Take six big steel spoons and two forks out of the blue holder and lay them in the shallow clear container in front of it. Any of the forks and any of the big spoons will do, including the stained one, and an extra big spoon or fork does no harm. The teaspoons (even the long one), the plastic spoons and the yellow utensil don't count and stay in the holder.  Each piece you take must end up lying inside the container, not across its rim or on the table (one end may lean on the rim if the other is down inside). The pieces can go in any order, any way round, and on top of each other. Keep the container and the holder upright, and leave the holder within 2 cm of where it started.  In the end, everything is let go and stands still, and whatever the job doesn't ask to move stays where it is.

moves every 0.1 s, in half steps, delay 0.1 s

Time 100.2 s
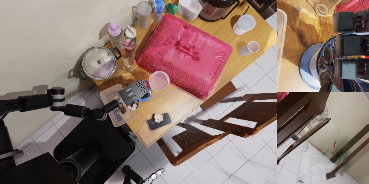C583 R545778155565535567429498570114e481776096 L499784284492599507534497594014e376758266

L498504495
L497504496
hold
hold
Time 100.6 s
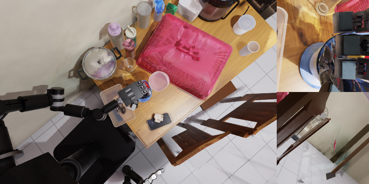C583 R545778155565535567429498570114e481776096 L499784283493600506534497594014e375759266

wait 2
L494502495
L487502489
L491494491
L497488496
L497476496
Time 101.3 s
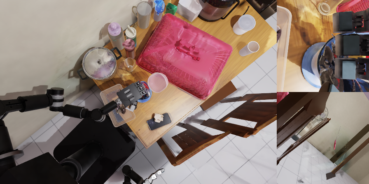C583 R545778155565535567429498570114e481776096 L497784281493600505534497594014e374760266

L495466496
L497460488505504498515
L497456479514508498515
L497454474519512498517
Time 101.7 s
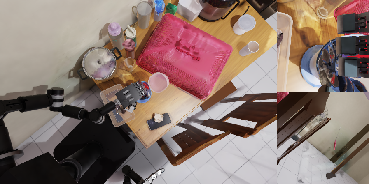C583 R545778155565535567429498570114e481776096 L496777280493599509536494593028e374760266

L496454471523514498513
L497454470523516498517
L497454470523516498513
L499474484514508498500
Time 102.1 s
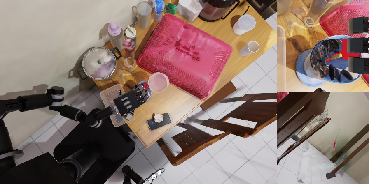C583 R545778155565535567429498570114e481776096 L495766273496596526545478586056e373760268

L500496496
hold
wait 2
L502510505503504495505
L504520511506506487505
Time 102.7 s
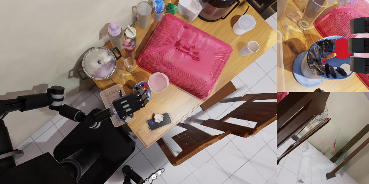C583 R545778155565535567429498570114e481776096 L495764272499595530548474584060e372760269

L503526517510506485500
L502522514509506486500
L502520514510508489500
L504522515511508487500
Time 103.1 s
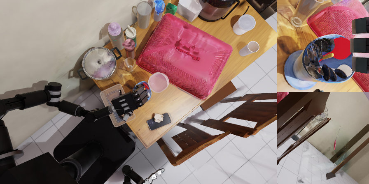C583 R545778155565535567429498570114e481776096 L496769274511594534548465580063e367761275

L503524517510508485500
L504518515509506486500
L503518517511504487500
L504520515509506486500
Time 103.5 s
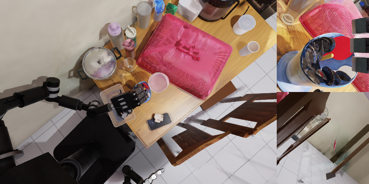C583 R545778155565535567429498570114e481776096 L497775277522590538549456576063e366759282

L504522515511508487500
L503516512509506491500
L504516511504502495500
L505522512502500496500
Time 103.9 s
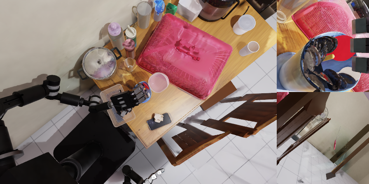C583 R545778155565535567429498570114e481776096 L498779280531586541548449571063e367757285

L503514508
L505494507506498496495
L510484512507494495495
L510488512509492495495
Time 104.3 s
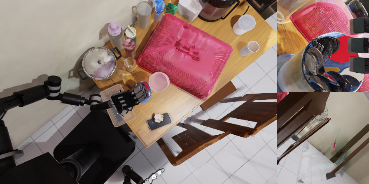C583 R545778155565535567429498570114e481776096 L499780282533584544546445570057e369756284

L511494510509494495494
L504498506512484499496
L496498500513474504494
L495500493510476507496
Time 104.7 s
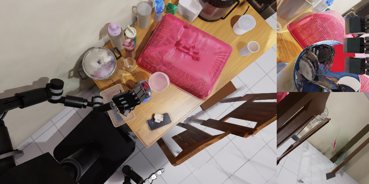C583 R545778155565535567429498570114e481776096 L500779284529579555538438569046e373756278

L496504494507480508495
L496506498502484510496
L498506499498486513495
L499506502495492515496
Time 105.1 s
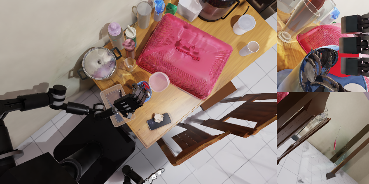C583 R545778155565535567429498570114e481776096 L499779284514577562532437571037e375757270

L502506501490498515494
L501508503487500514496
L500510504482500514495
L499510506482500509496
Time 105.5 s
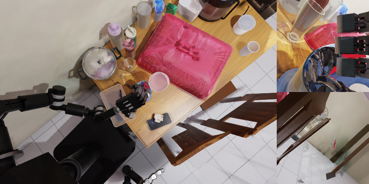C583 R545778155565535567429498570114e481776096 L499781284504583556537447576026e375758269

L500510504484500506495
L500510504487500505500
L499506502490500502500
L499506502490500502495
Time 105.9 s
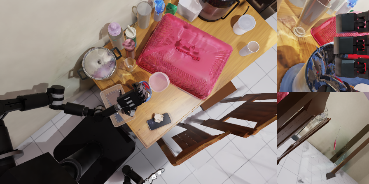C583 R545778155565535567429498570114e481776096 L499782285500589546539457582022e373759269

L501508503490500502495
L500506504490500502500
L499506502490502502500
L499506502492502503500
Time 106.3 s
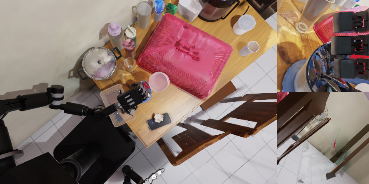C583 R545778155565535567429498570114e481776096 L500783285500592540539463584017e373759270

L499506502492500503500
L499506502493500501500
L501506503491502500500
L502508501490502502500
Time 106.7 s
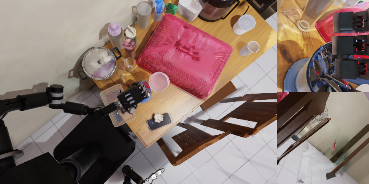C583 R545778155565535567429498570114e481776096 L499783286499594535540468586017e372759270

L500508500490502502500
L500506500490502502500
L500504500493502501500
L500506500493502501495
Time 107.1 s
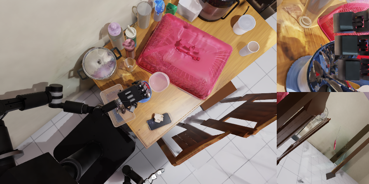C583 R545778155565535567429498570114e481776096 L500784287498596529541474587017e372759271

L500506500490502502495
L500506500490502502500
L500508500490502502500
L500506500493500501500
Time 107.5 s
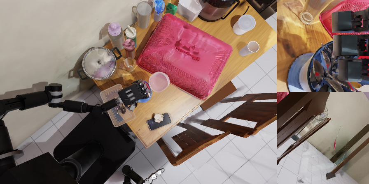C583 R545778155565535567429498570114e481776096 L500785287498597523543480588012e371759272

hold
hold
hold
hold
L495492496495488493506
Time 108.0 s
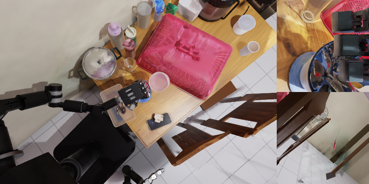C583 R545778155565535567429498570114e481776096 L500785287498598522543481588012e372760271

L491480491489474486506
L495488493493480492500
L503498495498494499500
L504498497502498501500
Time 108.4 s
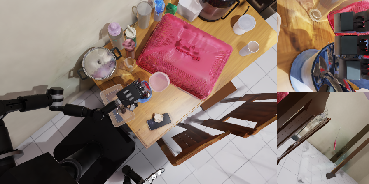C583 R545778155565535567429498570114e481776096 L499784286500599517531484594017e373760266

L503500499
L504500497500496500500
L504500497
L504498495500498500500
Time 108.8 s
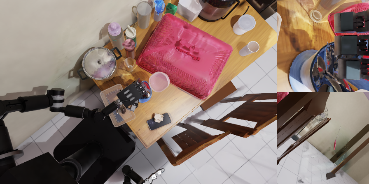C583 R545778155565535567429498570114e481776096 L499783286500598517529483594017e375759265

L504498495500496500500
L504498495
L505498498
L504500497500498500500
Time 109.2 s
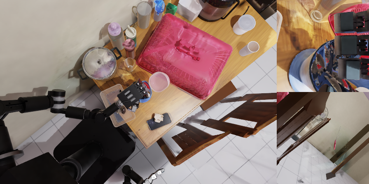C583 R545778155565535567429498570114e481776096 L500783285499598518527483595017e376758263

L501500498
hold
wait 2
L500498500509498504500
L500496500518496509500
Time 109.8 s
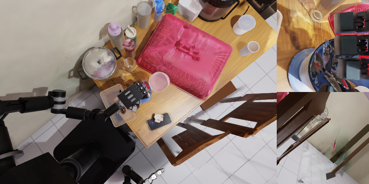C583 R545778155565535567429498570114e481776096 L500783285498598519526482595018e377758262

L500492500511496505512
L501490503504496500512
L501498503499500497491
L501502503497504496488
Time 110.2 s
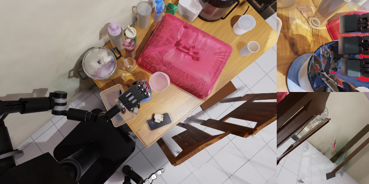C583 R545778155565535567429498570114e481776096 L500782285495597525524477594024e379756260

L501504503496504498500
L499506502496502498500
L499506502496502498500
L501504503496502498500
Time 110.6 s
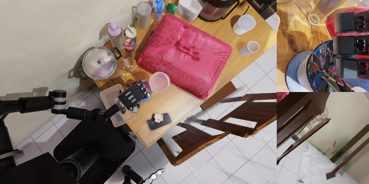C583 R545778155565535567429498570114e481776096 L501782285498598522526479594019e378757262

L501504503496502498500
L499506502496504498500
L499506502496504498500
L499506502496502498500
